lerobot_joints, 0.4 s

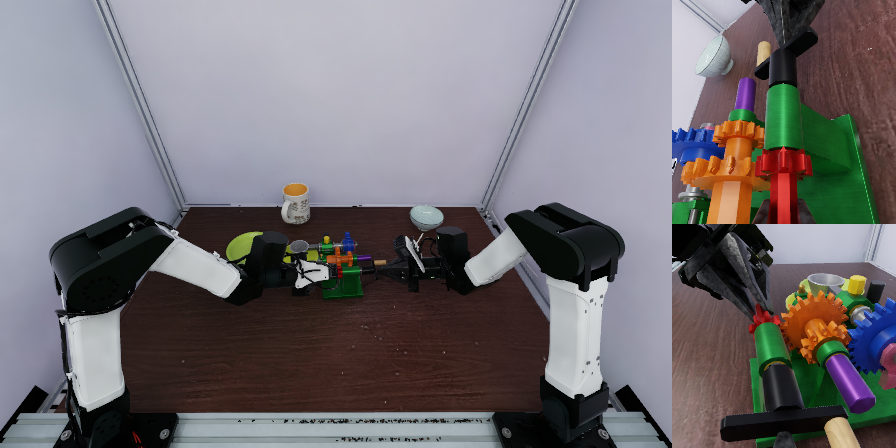R joints 21 117 46 47 -62 -22, 341 -119 88, 10 97 -20, 99 -11 0, 0. L joints -43 111 51 35 18 53, 331 21 93, 42 -81 -41, -77 -7 -64, 14. Camera -171 6 665, 77 -1 -63, 0 -100 1
{"right_j1.pos": 20.8, "right_j2.pos": 116.8, "right_j3.pos": 46.0, "right_j4.pos": 46.6, "right_j5.pos": -61.8, "right_j6.pos": -22.2, "right_grip.pos": 0, "left_j1.pos": -43.5, "left_j2.pos": 111.1, "left_j3.pos": 50.8, "left_j4.pos": 35.0, "left_j5.pos": 18.1, "left_j6.pos": 52.8, "left_grip.pos": 14}

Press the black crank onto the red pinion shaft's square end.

{"right_j1.pos": 25.0, "right_j2.pos": 117.7, "right_j3.pos": 48.3, "right_j4.pos": 47.6, "right_j5.pos": -63.4, "right_j6.pos": -21.3, "right_grip.pos": 0, "left_j1.pos": -44.8, "left_j2.pos": 110.6, "left_j3.pos": 51.9, "left_j4.pos": 37.6, "left_j5.pos": 21.2, "left_j6.pos": 53.0, "left_grip.pos": 0}
